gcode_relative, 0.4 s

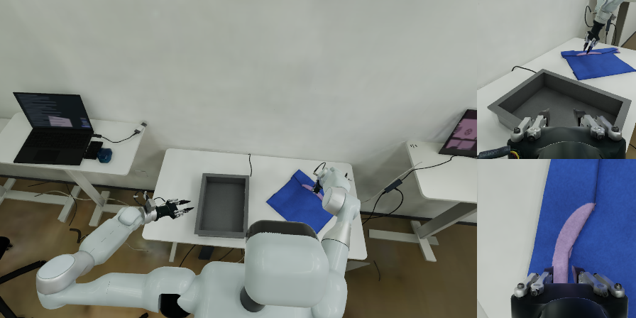R 672 -368 29, 28 5 -96, -86 46 -22, 31. L 423 291 230, 49 -71 -50, -82 -57 0, 38. Camera -105 45 1452, 56 2 -83, 8 -100 2

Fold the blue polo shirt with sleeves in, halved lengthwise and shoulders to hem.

T1 G91 G1 X0.8 Y-0.9 Z-6.1 A-0.1 B0.0 C0.2 S0.0
T2 G91 G1 X0.0 Y0.0 Z0.0 A0.0 B0.0 C0.0 S36.7
